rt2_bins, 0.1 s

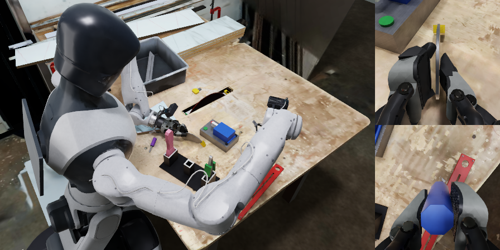R 568 -288 248, 43 37 -82, 65 -76 0, 21. L 384 43 47, 60 -77 -20, -79 -62 0, 4. Camera -51 -719 1037, 35 59 -73, 86 -51 0

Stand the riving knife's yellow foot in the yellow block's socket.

0 128 128 128 128 128 128 255 128 128 131 128 129 128 255
